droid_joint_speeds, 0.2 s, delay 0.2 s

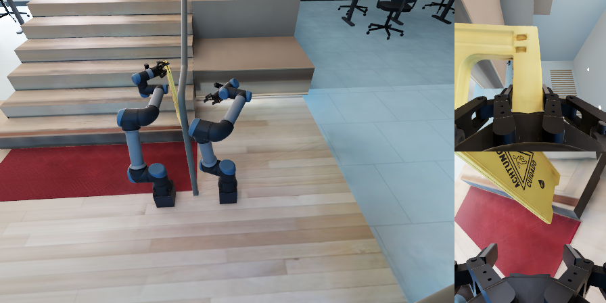R joints -205 -101 96 -79 -44 -49, 487 -132 598, 24 68 -69, 44 -71 -55, 85. L joints -182 -69 73 -184 -136 -90, 713 181 797, 67 -74 -1, 0 -1 100, 34. Camera -1159 -170 1700, 70 -5 -71, -7 -100 0

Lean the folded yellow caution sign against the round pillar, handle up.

[0.02, 0.08, -0.19, 0.12, 0.58, -0.83, 0.00, -0.27, 0.24, -0.35, 0.11, -0.29, 0.00, 1.00]
